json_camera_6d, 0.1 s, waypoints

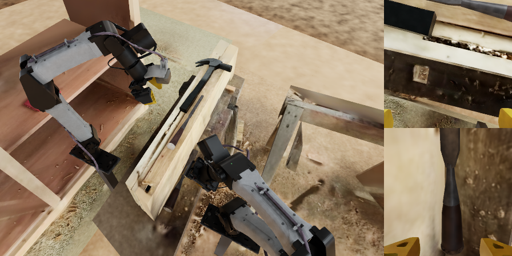R 6 171 778, -46 33 82, 78 60 20, 40. L -125 -120 793, 46 59 66, -18 79 -58, 69. Camera 831, 0 -61 -79
{"right": {"position": [0.006, 0.171, 0.778], "rotation": [0.429, -0.730, 0.532, 0.775, 0.600, 0.199], "gripper": 0.040}, "left": {"position": [-0.125, -0.120, 0.793], "rotation": [0.869, -0.149, -0.472, -0.181, 0.792, -0.584], "gripper": 0.069}}

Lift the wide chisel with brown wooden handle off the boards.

{"right": {"position": [-0.020, 0.204, 0.806], "rotation": [0.412, -0.724, 0.554, 0.771, 0.601, 0.212], "gripper": 0.038}, "left": {"position": [-0.153, -0.064, 0.738], "rotation": [0.613, 0.311, -0.726, -0.639, 0.736, -0.224], "gripper": 0.070}}
